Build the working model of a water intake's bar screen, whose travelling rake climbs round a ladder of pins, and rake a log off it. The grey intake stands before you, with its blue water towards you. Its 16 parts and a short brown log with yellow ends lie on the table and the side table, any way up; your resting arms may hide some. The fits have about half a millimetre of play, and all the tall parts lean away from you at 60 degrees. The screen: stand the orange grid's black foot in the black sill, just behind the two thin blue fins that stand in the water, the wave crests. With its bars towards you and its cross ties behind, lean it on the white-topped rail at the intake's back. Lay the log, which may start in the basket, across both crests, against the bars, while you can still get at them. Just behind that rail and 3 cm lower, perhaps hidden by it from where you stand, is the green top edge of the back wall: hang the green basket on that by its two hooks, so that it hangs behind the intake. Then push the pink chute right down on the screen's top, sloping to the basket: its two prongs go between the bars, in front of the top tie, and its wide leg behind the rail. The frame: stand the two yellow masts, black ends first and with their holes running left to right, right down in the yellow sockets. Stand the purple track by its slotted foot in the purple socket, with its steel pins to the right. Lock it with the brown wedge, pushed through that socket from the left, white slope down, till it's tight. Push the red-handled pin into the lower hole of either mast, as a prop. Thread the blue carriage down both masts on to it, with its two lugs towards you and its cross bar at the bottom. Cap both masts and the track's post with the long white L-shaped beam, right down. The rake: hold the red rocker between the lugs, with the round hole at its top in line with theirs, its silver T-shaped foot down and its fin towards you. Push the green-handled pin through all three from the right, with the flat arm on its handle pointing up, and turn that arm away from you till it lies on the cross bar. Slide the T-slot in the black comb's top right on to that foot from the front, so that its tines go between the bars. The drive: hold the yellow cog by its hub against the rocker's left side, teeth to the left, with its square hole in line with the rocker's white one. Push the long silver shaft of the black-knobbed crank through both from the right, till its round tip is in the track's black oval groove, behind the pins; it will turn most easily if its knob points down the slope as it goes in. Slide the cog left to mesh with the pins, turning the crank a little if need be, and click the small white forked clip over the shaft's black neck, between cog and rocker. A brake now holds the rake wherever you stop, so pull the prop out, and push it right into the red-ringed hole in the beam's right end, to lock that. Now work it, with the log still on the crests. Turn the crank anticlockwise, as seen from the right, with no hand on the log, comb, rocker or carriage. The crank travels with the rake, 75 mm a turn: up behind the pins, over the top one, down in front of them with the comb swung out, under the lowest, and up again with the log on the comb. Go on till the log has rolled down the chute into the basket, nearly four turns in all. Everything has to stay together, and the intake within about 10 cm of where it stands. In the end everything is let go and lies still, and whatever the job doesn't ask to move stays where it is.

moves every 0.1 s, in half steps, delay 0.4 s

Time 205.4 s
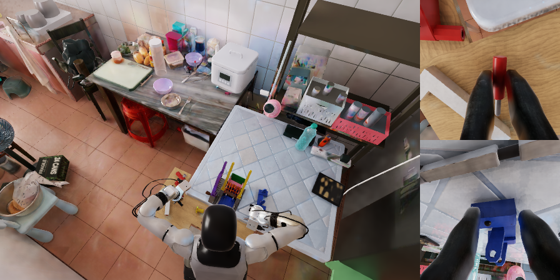C555 R569789345528590533412510547035e587721310 L463790363520596520570500428012e439723322

R506462520500546522500
R508470519500546524500
R508472521500544526500
R508476523503542528500
R508476523501542528500
